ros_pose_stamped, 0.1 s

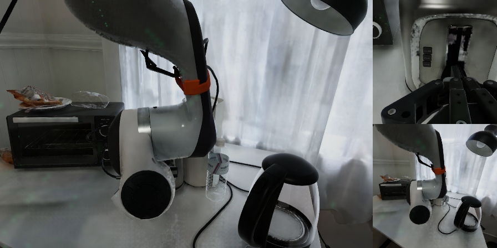R 562 -51 99, 82 39 -42, 42 -91 -1, 0. Camera 56 -310 440, 90 29 -33, 32 -95 4
pose: {position: {x: 0.5618, y: -0.0506, z: 0.0995}, orientation: {x: -0.823, y: -0.181, z: -0.525, w: 0.119}}
gripper: {position: 0.0000}

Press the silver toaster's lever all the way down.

pose: {position: {x: 0.5454, y: -0.0646, z: 0.1377}, orientation: {x: -0.824, y: -0.176, z: -0.526, w: 0.111}}
gripper: {position: 0.0400}
